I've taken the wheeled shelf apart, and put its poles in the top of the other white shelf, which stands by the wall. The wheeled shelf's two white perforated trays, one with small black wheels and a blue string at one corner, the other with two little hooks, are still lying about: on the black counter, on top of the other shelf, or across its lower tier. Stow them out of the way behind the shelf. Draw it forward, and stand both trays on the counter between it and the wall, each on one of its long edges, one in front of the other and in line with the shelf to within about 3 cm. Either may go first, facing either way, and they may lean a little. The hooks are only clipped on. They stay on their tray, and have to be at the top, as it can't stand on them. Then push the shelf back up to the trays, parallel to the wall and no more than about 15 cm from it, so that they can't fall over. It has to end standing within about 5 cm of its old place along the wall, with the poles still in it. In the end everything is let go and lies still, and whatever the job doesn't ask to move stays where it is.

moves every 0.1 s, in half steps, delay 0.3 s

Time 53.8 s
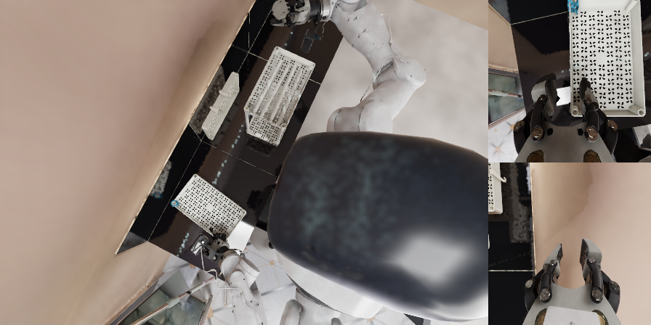C580 R523663400403499476501400500034e621663344 L464742218443570542560501580040e523668122

L503530501
L503522501
L501510502500500500460
L504504503499500498460
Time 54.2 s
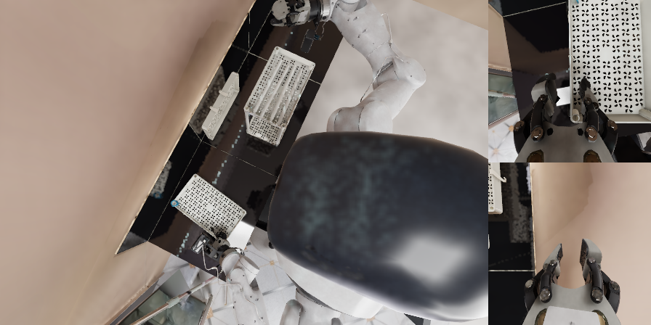C580 R523663400403499476501400500034e621663344 L465749218443571542560500580040e524671123

L501500502500500500474
L501500502500500500495
hold
hold
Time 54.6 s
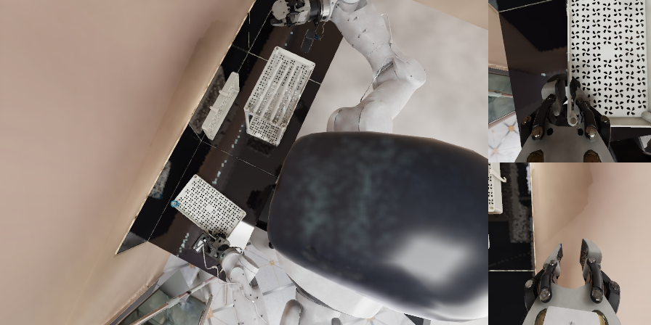C580 R523663400403499476501400500034e621663344 L465751218443571542559500580005e524672124

hold
L501492502
L501484502
L500466500
L497450499
L496452500
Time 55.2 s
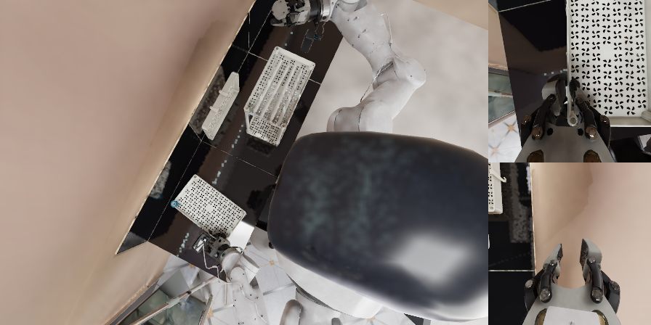C580 R523663400403499476501400500034e621663344 L465751218443571542559500580004e524672124

L496464502
L498482501e505498497
L496492500e509502500
L497498499
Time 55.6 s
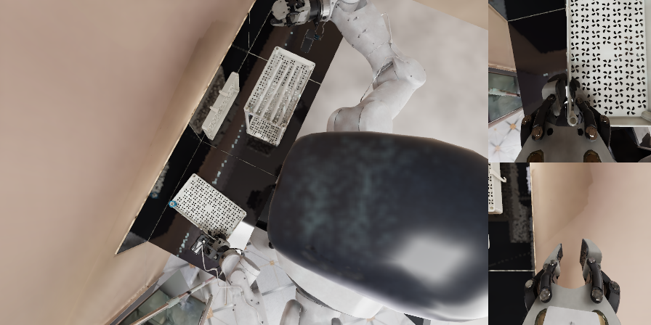C580 R523663400403499476501400500034e621663344 L465743219443571542560500580004e523669122

L498498501
L496496502
L496496502
L496496502
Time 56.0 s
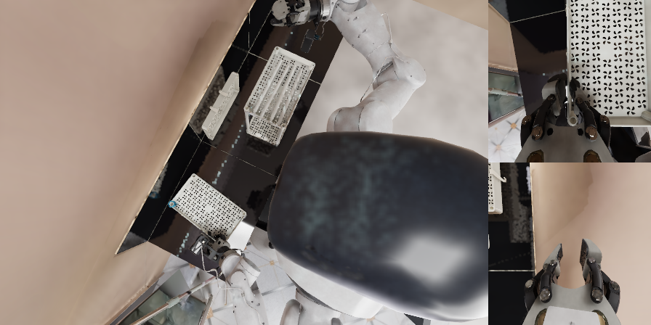C580 R523663400403499476501400500034e621663344 L465742218443571541559500580004e524668122

L498498501
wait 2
L501496502500504504497
L504492504500508509497
L513484507499514516497
L519480511499522521497
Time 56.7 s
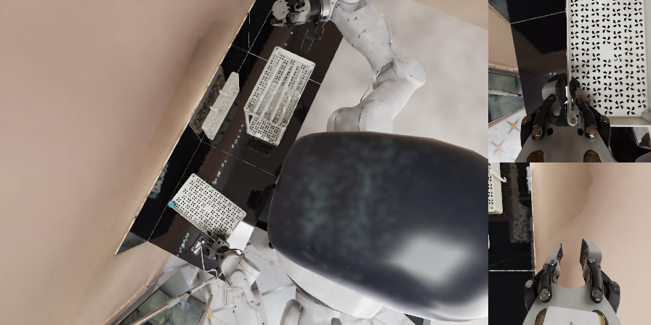C580 R523663400403499476501400500034e621663344 L465741219443570542560501580004e524668121

L524478512498526523497
L523478511497526526497
L522476518499526525497
L518474522499524525497
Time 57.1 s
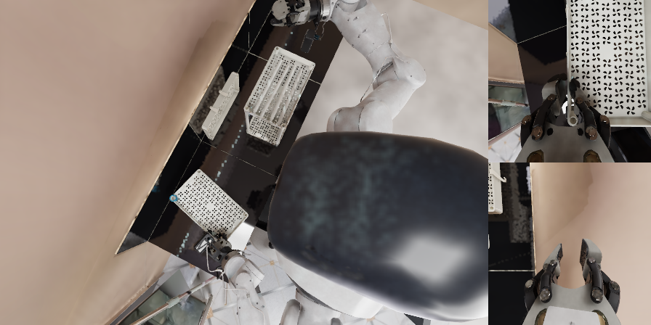C580 R523663400403499476501400500034e621663344 L466736221439562549568510572004e524665120

L513468534498524528497
L509466545498524528497
L505460558498522528497
L500460567498520528497
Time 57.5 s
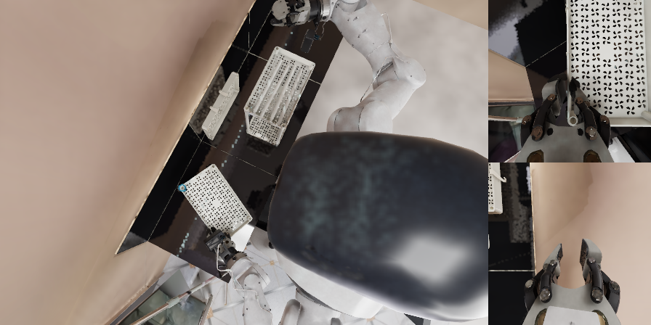C580 R523663400403499476501400500034e621663344 L469730226438549560577526558004e523663119

L497460569501518524497
L495466565500514522497
L492470560499512521497e501544529
L493470562500512518497e500544531
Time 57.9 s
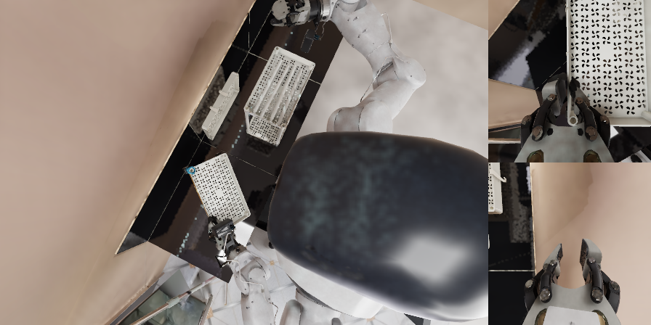C580 R523663400403499476501400500034e621663344 L470721238439537570578543545004e522667122

L488468560500510518497
L489464564501510520497
L495478543500508513497
L495482543499508512497
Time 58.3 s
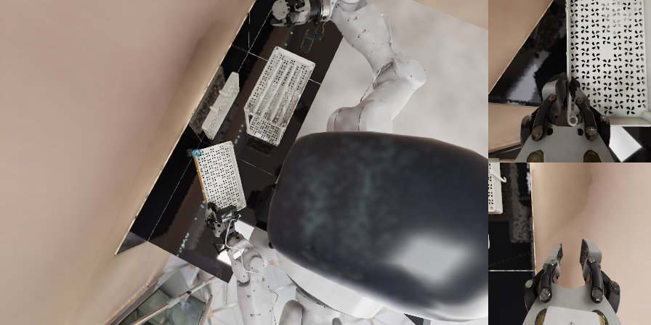C580 R523663400403499476501400500034e621663344 L468714251441529576575555537004e521676128

L494478555497510517497
L496470567501512520497
L497482542501506511497
L500488545499506512497
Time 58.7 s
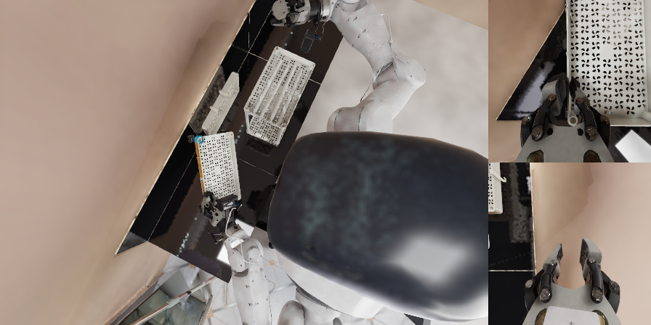C580 R523663400403499476501400500034e621663344 L467709262444522579570564532004e518682134

L503486559496510520497
L505484567499512521497
L506490566497512521497
L511496571496512522497
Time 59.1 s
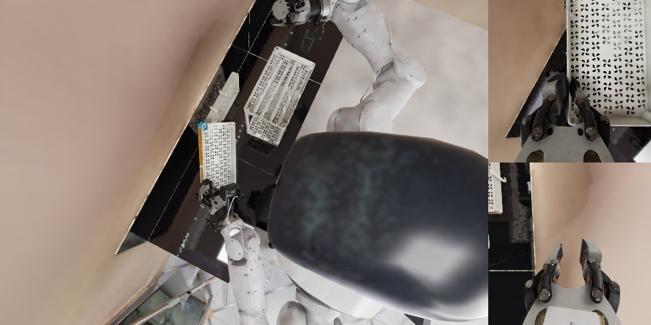C580 R523663400403499476501400500034e621663344 L466704272446516583564572527004e514687142

L513498565496510520497e491522554
L517504565496510520497e496522554
L523510567495510521497
L523512564494508519497
